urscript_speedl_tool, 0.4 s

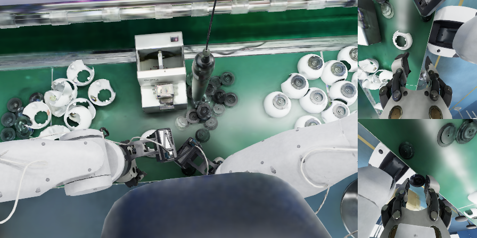R 93 852 39, -12 99 10, 66 0 76, 40. L -93 791 61, 27 96 7, 24 0 -97, 38. Camera 904, 0 98 21, 100 0 0

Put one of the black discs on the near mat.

speedl(in_tool([-0.007, 0.017, -0.004, 0.00, 0.00, 0.00]), a=5) # right
rq_move(189) # right
speedl(in_tool([0.008, 0.003, 0.005, 0.00, 0.00, 0.00]), a=5) # left
rq_move(176) # left
